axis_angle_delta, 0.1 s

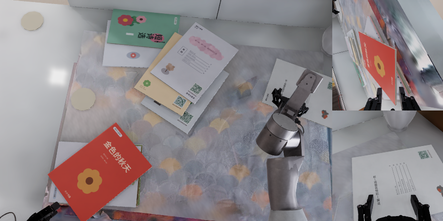R 572 -315 23, 66 -36 -66, -48 -88 -1, 70. L 181 314 56, 67 -53 -53, -38 38 -85, 33. Camera 163 19 962, 33 3 -94, 10 -99 0

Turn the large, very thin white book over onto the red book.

right position: 4.3 -2.4 0.9; rotation: 0.16 0.38 0.91 3.8; gripper: 7.0
left position: 0.0 0.0 0.0; rotation: 0.53 0.76 0.38 0.1; gripper: 3.3
